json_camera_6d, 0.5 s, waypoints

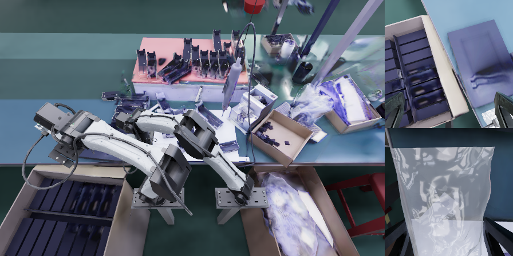R -208 103 903, -5 55 83, -1 -84 55, 82. L -395 61 662, -54 25 80, 40 -77 51, 98. Camera 843, 1 -54 -84
{"right": {"position": [-0.208, 0.103, 0.903], "rotation": [-0.999, -0.016, -0.051, -0.014, -0.836, 0.548], "gripper": 0.082}, "left": {"position": [-0.395, 0.061, 0.662], "rotation": [-0.744, -0.590, -0.312, 0.396, -0.766, 0.506], "gripper": 0.098}}

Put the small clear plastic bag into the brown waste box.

{"right": {"position": [-0.208, 0.103, 0.903], "rotation": [-0.999, -0.016, -0.051, -0.015, -0.835, 0.549], "gripper": 0.069}, "left": {"position": [-0.395, 0.061, 0.661], "rotation": [-0.744, -0.591, -0.312, 0.397, -0.766, 0.506], "gripper": 0.098}}
